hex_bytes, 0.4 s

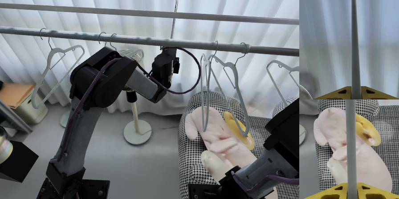R 481 384 317, 10 77 63, 98 1 -18, 5. L 80 393 624, 19 -7 98, 98 2 -19, 5. Camera 568, -1 74 67, 100 1 0

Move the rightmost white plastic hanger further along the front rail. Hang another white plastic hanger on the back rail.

800800800800800800FFF8067F480D7EB80E7FBFFF
